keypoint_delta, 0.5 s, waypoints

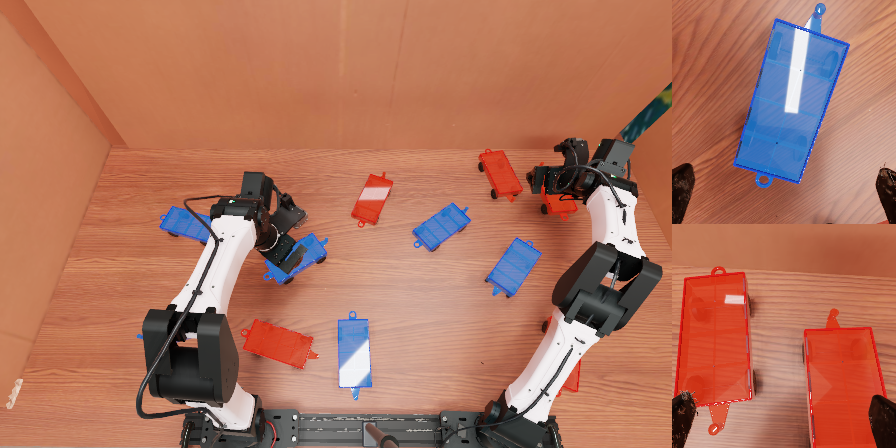R 540 767 558, -3 72 70, 100 0 4, 97. L -139 755 349, 18 96 19, 77 -2 -63, 97. Camera 890, -2 88 48, 100 2 0

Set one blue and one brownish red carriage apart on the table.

R570497463483499489490499510 L550540538472508464513500503
